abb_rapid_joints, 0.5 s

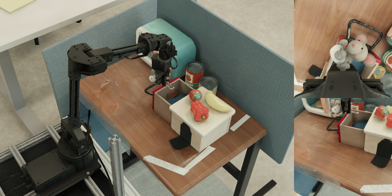R joints 2 11 4 1 77 -116, 335 15 136, 1 -1 -100, 89 46 1, 12. Camera -244 -694 981, 41 57 -71, 81 -59 0
MoveAbsJ [2.4,10.6,4.4,1.3,76.9,-115.6], vmax, fine, tool0;
g_MoveTo 12.4;

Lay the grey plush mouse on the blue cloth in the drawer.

MoveAbsJ [-4.7,17.4,-5.3,2.4,79.5,-87.9], vmax, fine, tool0;
g_MoveTo 0.3;
